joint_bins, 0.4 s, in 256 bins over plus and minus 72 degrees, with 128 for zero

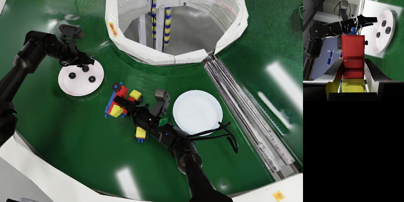R joints 24 120 -66 -54 -57 113, 412 66 150, 38 92 -8, 17 -15 -97, 31. L joints -2 135 -123 -1 60 1, 570 290 54, 40 0 -92, 1 100 0, 37. Camera 168 -115 748, 41 13 -90, 27 -96 -1

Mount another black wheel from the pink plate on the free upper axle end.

128 128 128 128 128 128 0 128 129 132 128 123 128 111
